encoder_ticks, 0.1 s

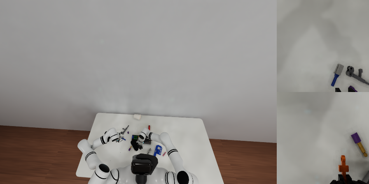R joints 84 114 -158 -44 96 58 -67, 289 35 52, -7 12 -99, 81 59 2, 7. L joints -39 -79 120 113 -54 -93 -152, 333 233 174, 21 -4 -98, 98 -4 21, 21. Camera -51 22 1338, 66 3 -75, 4 -100 0
3009,3351,248,1543,3139,2703,1291,7,1603,1154,3409,3332,1435,992,317,21

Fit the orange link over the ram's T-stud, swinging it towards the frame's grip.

2964,3274,232,1415,3112,2646,1427,0,1603,1154,3409,3332,1435,992,317,20
